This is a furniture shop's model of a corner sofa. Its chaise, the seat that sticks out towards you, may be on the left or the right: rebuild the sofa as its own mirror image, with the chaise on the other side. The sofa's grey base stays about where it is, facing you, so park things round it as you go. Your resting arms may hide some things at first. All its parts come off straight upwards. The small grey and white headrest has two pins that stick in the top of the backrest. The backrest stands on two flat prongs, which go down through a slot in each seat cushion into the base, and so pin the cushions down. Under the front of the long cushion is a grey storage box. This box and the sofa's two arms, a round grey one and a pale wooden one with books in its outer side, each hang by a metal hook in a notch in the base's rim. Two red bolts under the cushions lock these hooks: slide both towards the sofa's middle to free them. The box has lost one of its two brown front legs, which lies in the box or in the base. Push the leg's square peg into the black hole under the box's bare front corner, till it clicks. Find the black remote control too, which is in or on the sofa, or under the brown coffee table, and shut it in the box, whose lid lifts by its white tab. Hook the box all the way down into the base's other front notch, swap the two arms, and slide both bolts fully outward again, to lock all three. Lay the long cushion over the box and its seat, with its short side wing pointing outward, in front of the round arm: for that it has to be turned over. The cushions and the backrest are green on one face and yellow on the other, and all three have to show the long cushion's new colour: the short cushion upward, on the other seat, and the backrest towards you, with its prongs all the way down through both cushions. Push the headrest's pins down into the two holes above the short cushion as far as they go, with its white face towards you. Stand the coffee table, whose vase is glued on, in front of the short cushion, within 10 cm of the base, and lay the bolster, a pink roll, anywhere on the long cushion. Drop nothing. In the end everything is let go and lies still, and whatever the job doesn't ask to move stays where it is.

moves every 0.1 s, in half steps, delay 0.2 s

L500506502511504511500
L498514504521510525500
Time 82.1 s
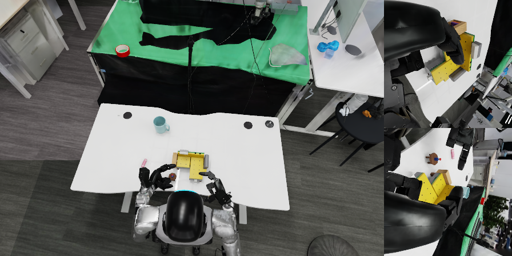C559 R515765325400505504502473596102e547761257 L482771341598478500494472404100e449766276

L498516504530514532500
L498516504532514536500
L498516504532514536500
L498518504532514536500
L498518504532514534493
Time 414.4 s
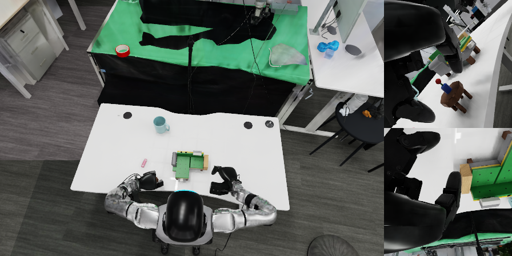C559 R537785340451587502467480592047e579732289 L454802343510581558401501515067e424740302

L500518500
L502512500
L502506500502500502460
L502502500502500500460
L504502500502500500460
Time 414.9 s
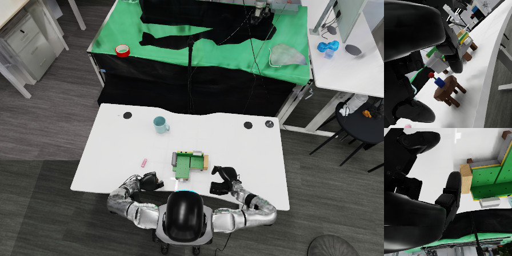C559 R537785340451587502467480592047e579732289 L454806344509581558401501515062e426743302

L504500500502500500461
L504500500500500500464
L504500500500502500464
L502500500500502500464
hold
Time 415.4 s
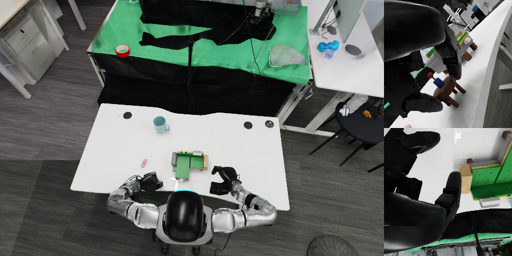C559 R537785340451587502467480592047e579732289 L454806343509581559401501514040e426743302

hold
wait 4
L502486500
L504470498502502498490
L508452500502500498490
L512442501502494500490
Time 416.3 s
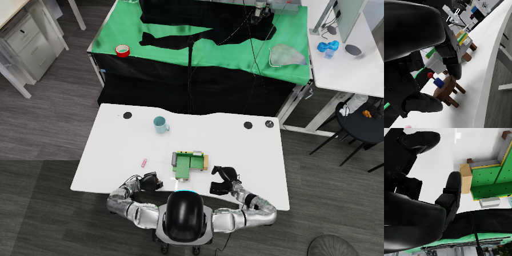C559 R537785340451587502467480592047e579732289 L455805343510581558401500516040e426742302

L548432501504488500490
L582426499506484500490
L598436494508486498490
L590448493506488498490
L582458493506488498490
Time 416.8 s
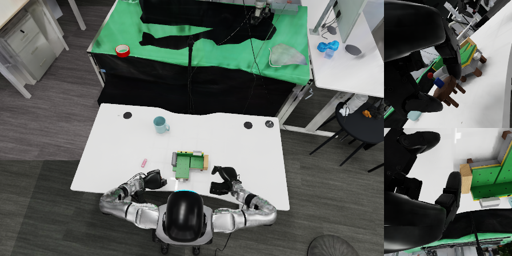C559 R537785340451587502467480592047e579732289 L462793343504580560401498510040e421735300

L558470497504492498490
L558474497506492498490
L566476494506492500490
L586472489506492496490
L556480493504494498490
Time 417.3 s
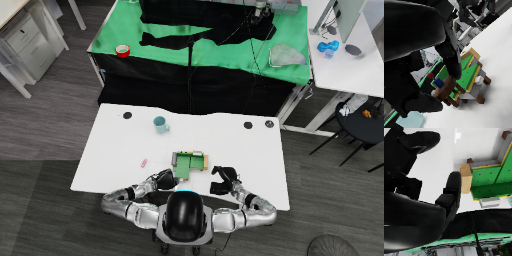C559 R537785340451587502467480592047e579732289 L477787341499579562400497503040e423738301

L558486493502494498490
L566492494502492500490
L586492491502492496490
L554494495504492498490
L548506501502490500490
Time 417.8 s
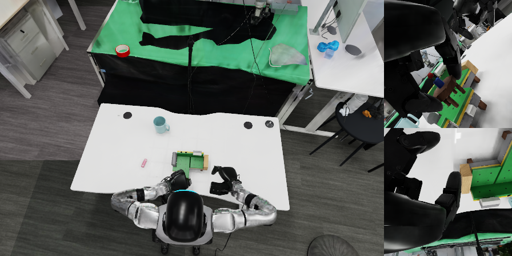C559 R537785340451587502467480592047e579732289 L493785339497578562400498498040e430747305

L558516503502490498490
L576524502500490496490
L546516505500492500490
L535528512500492498490
L529542520498490498490
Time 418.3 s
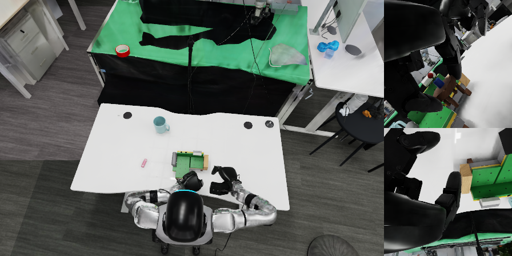C559 R537785340451587502467480592047e579732289 L507788338494579561400499492040e443756308

L535548522498490494490
L521534515498492496490
L511528511498494496490
L509524512498496494490
L509524512498498494490
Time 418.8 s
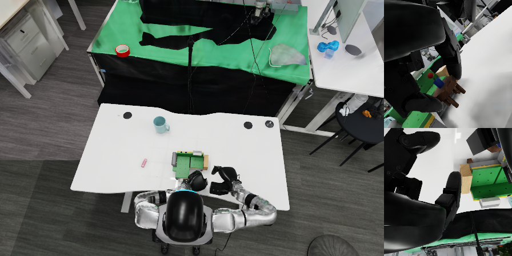C559 R537785340451587502467480592047e579732289 L512797342490579560401498486040e452761307

L508512508
L508510502
L510508497
L510508497
L510508497
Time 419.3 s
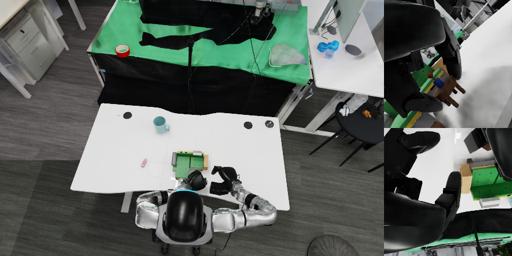C559 R537785340451587502467480592047e579732289 L512803344490580559401498485040e454761307

L512508497
L510508497
L510506495
L510502495
L508500494
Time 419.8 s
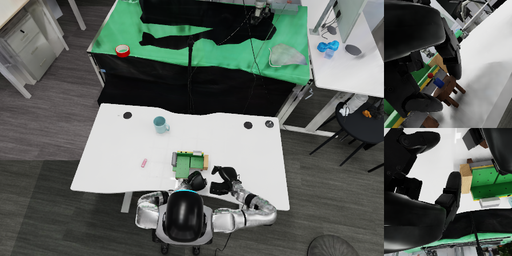C559 R537785340451587502467480592047e579732289 L512806344490580559401499485040e455762306

L508500492
L508500492
L508500492
L506500492
L506500494
L504500494
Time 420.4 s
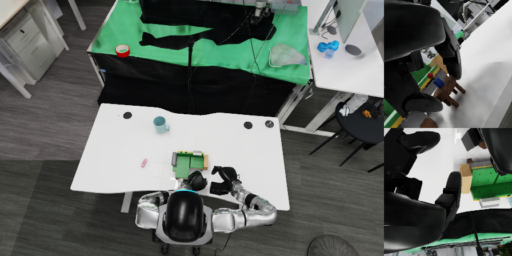C559 R537785340451587502467480592047e579732289 L513806345491580560401500485040e456762306

L504500496
L502500496
hold
hold
hold
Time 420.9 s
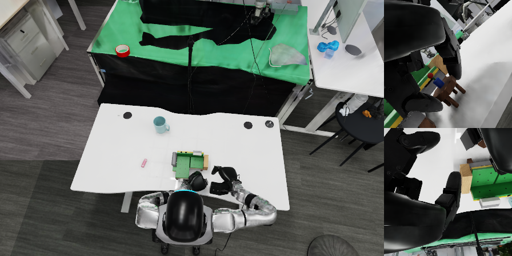C559 R537785340451587502467480592047e579732289 L513806344491580559401501485040e456762306

hold
L500500500500498500527
L500500500500498500527
L500500502500500500523
L502494506502500498515
L500494506502500498510
L500496506502498500508
L500496506502498500507
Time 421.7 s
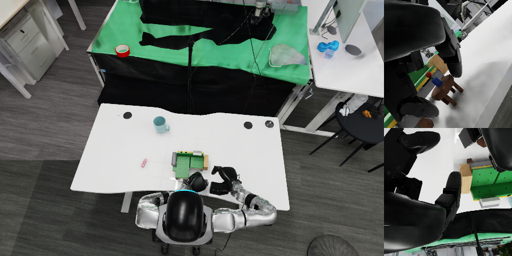C559 R537785340451587502467480592047e579732289 L513806343491581558401500485054e456763306

L500496504502498500506
L500498502500500500505
L502490502502500498505
L506482500502502496505
L506476500502502494505
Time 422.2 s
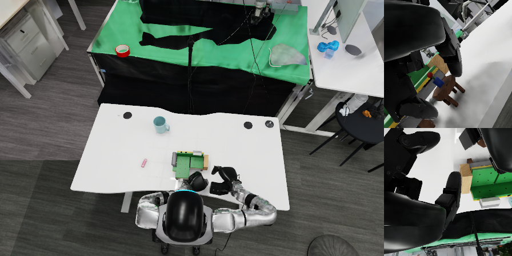C559 R537785340451587502467480592047e579732289 L513806344491581558401500485056e456762306

L506474500502504494505
L498464498500500500505
L490454497498496506505
L480446495498492502505
L476444493500490498505
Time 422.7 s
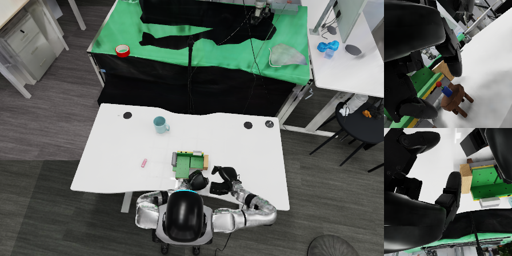C559 R537785340451587502467480592047e579732289 L513800344492580559401502485056e453761307

L452436497504480492507
L432428502503472490507
L422438508501468488509
L427452514501470488508
L427468516499470488507
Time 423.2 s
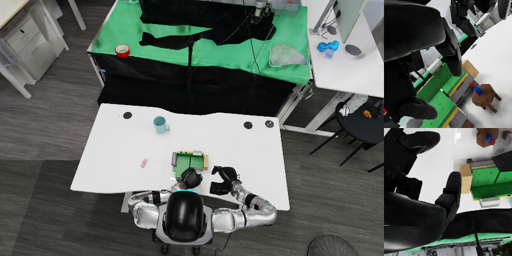C559 R537785340451587502467480592047e579732289 L502788343485581557404503471058e444758305

L449478513500478492506
L449488515500480492508
L437496522498476494507
L421500526496470492506
L445496521498478494506
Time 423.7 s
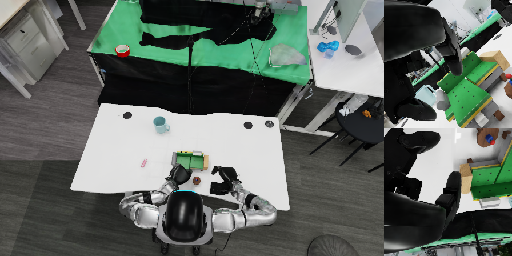C559 R537785340451587502467480592047e579732289 L489783346480583553412508454062e436755301

L447502521498480494507
L437506526498476494507
L420514531496470496506
L439510523498478496506
L439512527498478498507
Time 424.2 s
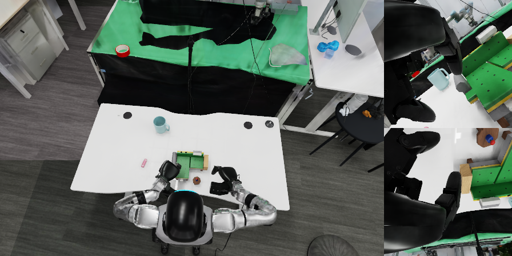C559 R537785340451587502467480592047e579732289 L475785351475586545422510438065e431752298

L434516532496474498507
L420524537494470498506
L437518526496478498506
L437520528496478500506
L432522532496474500505
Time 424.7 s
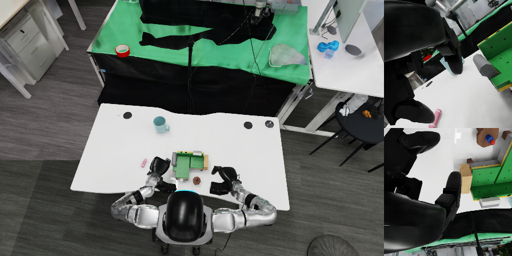C559 R537785340451587502467480592047e579732289 L463788357471588537435510425067e429751297

L422528540494470500505
L442520529496478500505
L444522531494478500505
L446522531494478500505
L444522533494476500505
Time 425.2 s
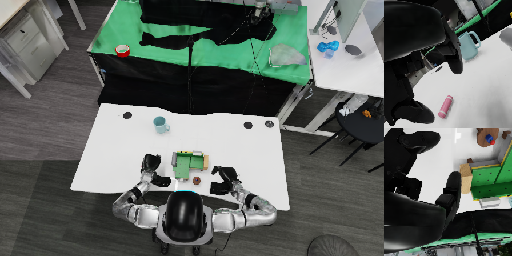C559 R537785340451587502467480592047e579732289 L451794363466590527449507414068e430751299

L445520527494478502500
L457514522496484502500
L463510518498486502500
L467508514498488502500
L473506516498490502500
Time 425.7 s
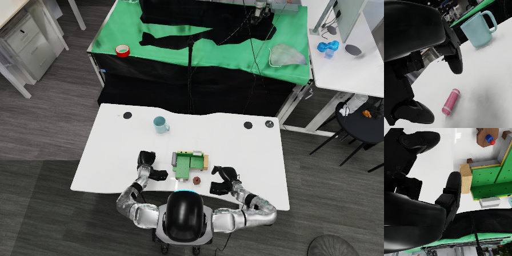C559 R537785340451587502467480592047e579732289 L443799368464591518461503408068e434752303

L475504513500492502500
L475504513500492502500
L475504513500492502500
L477502513498492502500
L480500509500494502500
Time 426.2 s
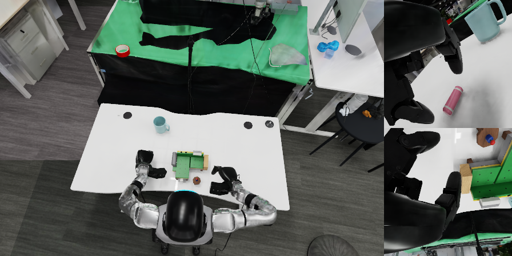C559 R537785340451587502467480592047e579732289 L440801371463592515466502406068e436753306

L482498505
L486496505
L488494505
L490494505
L490494505
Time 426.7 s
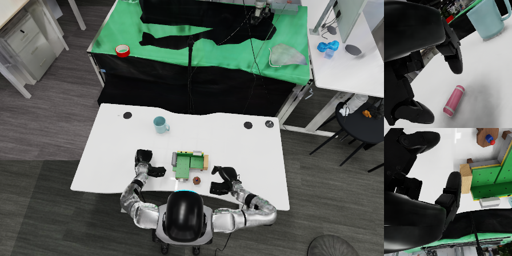C559 R537785340451587502467480592047e579732289 L439802371462592513468501405068e437753307

L490496503
L494496502
L496498502
hold
hold
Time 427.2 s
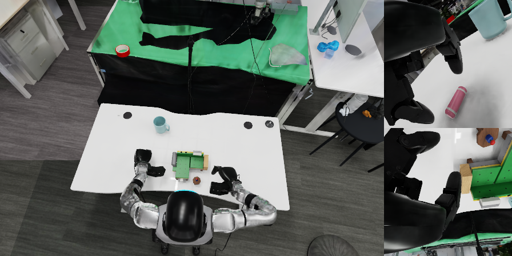C559 R537785340451587502467480592047e579732289 L438802372462591514469501405068e437752307

hold
hold
L500512500
L500524500500498500500
L500530500
L498522498
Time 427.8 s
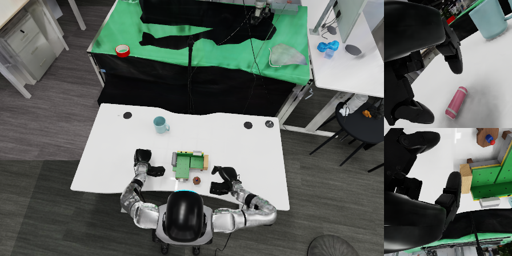C559 R537785340451587502467480592047e579732289 L437802372462591514469502405068e437753308

L502520498
L504520498
L504522498
L500520496
L502520496
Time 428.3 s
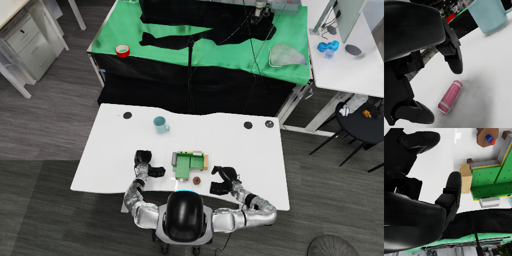C559 R537785340451587502467480592047e579732289 L437807373462591514470502405068e440754309

L504516498
L504512498498500500460
L504506498498500500460
L504506496498502500460
L506504498498502500460
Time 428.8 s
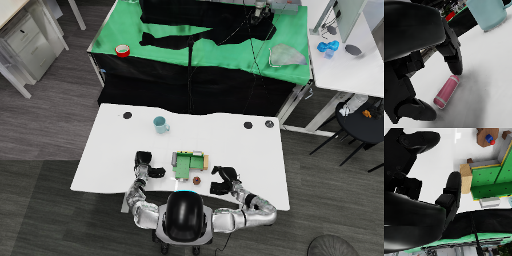C559 R537785340451587502467480592047e579732289 L437809372461591514471502404056e443755310

L506504498498502500460
L504504496498502500460
L502504498
L504504498
L502504498
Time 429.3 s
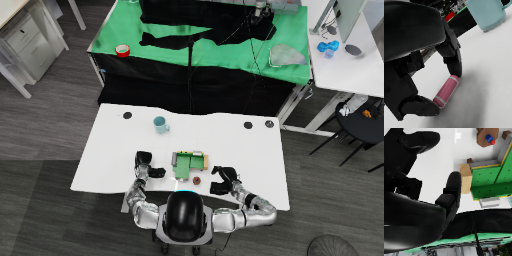C559 R537785340451587502467480592047e579732289 L437809372461591514470502405050e443755310

L502502496
L502502496
L502502498
hold
hold
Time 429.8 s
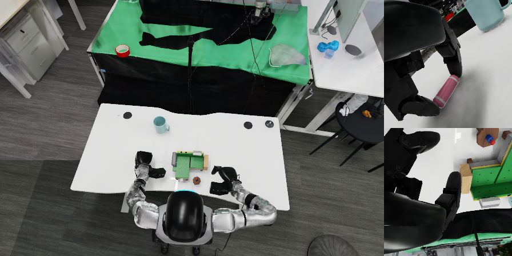C559 R537785340451587502467480592047e579732289 L437809372462591514469502405050e443755310

hold
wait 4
L502494500502502500490
L506486502504504498490
L510478505506506496490
L513472511508506496490
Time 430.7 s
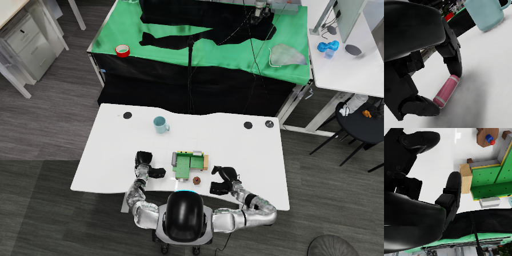C559 R537785340451587502467480592047e579732289 L438809372462591514469501405050e442754310

L504454508504502500490
L494440500500498504490
L524418493502514500490
L557408487506532498490
L587408481508544496490
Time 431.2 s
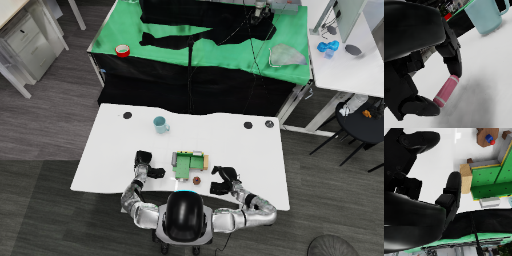C559 R537785340451587502467480592047e579732289 L438804370463592512466499406050e436752307

L599410482510546495490
L599428482508542496490
L587442483508536498490
L579452485508532500490
L577456488510532499490
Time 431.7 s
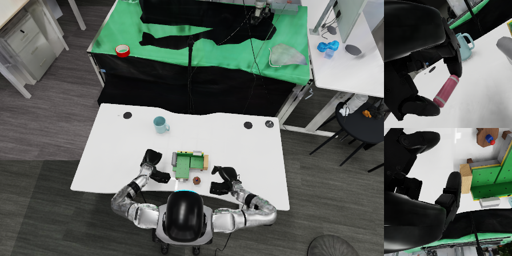C559 R537785340451587502467480592047e579732289 L453790365469593521443500418050e429747303

L578464490510534499490
L576470490508532500490
L577478488508532500490
L579486487508534500490
L570490492508530500490
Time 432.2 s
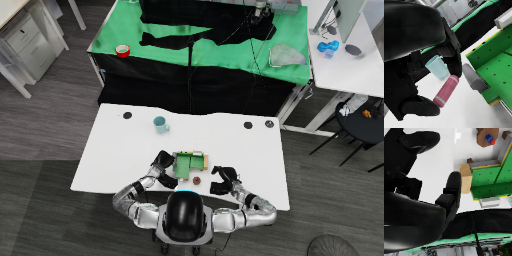C559 R537785340451587502467480592047e579732289 L472784360476593529423500436050e431747305

L568502492506532500490
L562510494506530500490
L556512497506528500490
L542514500506524500490
L532514502506518500490
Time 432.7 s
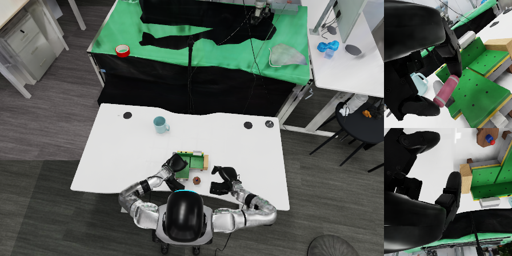C559 R537785340451587502467480592047e579732289 L487786356483592534410500457050e436750310

L526512505506514498490
L518502507506510498490
L511500509506506498490
L507502510506502496490
L507502510508500496490
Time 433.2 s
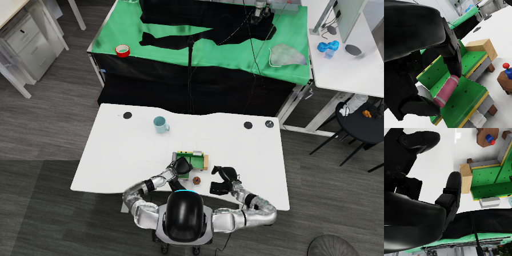C559 R537785340451587502467480592047e579732289 L493792354486592536405498468050e440751311

L505502510506500496490
L507502510506500496490
L505500510506500496490
L506500508506500496490
L502498504
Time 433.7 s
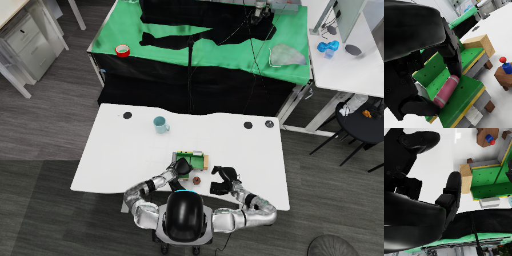C559 R537785340451587502467480592047e579732289 L493794355486592537405498469050e441752311

L500498504
hold
hold
L500498502500498498528
L500498502500498498528
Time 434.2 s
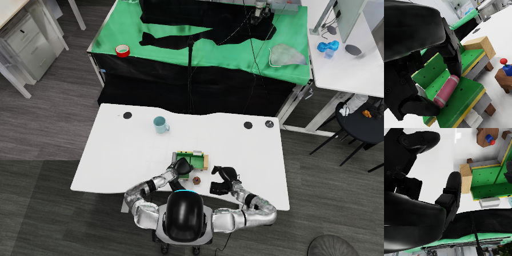C559 R537785340451587502467480592047e579732289 L494795356488592539405501469050e441753311

L500498502500498500524
L500496502502500500515
L500496502502500500511
L502496502502500498508
L502496502502500498507
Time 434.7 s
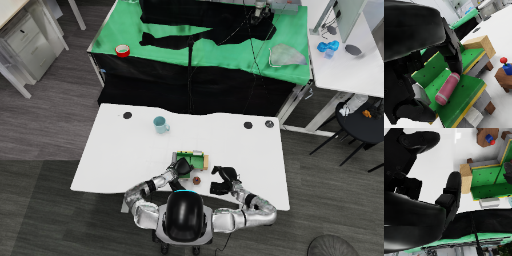C559 R537785340451587502467480592047e579732289 L493795355488592538405500469065e441753311

L502496502502500498506
L502496502502500500506
L504482502504502498505
L508466502504504496505
L504446500502502498505
L496436498498500500505
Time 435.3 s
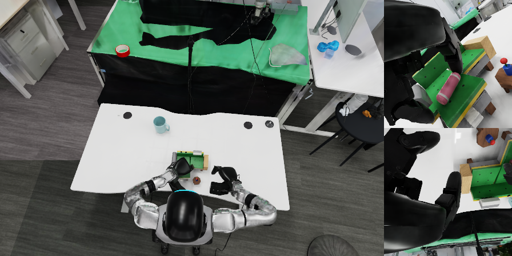C559 R537785340451587502467480592047e579732289 L493794355488591539405501469067e440752311

L478412493500498498505
L463392492504496496505
L452380493506498494505
L452380493508498492500
L454400497506498494500
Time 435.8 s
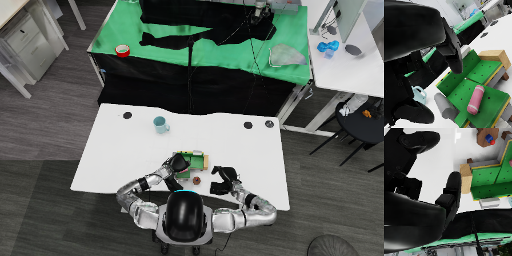C559 R537785340451587502467480592047e579732289 L487777355486591540406500467068e433745311

L472418496506500492500
L486454497502502494500
L496476500
L502490502
L500494504
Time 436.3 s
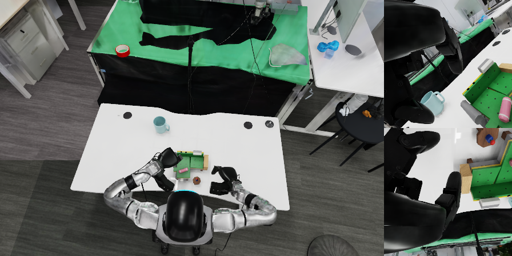C559 R537785340451587502467480592047e579732289 L479760354488590543406504466068e424734307

L498494504
L498494504
L498496504
L498498504
hold
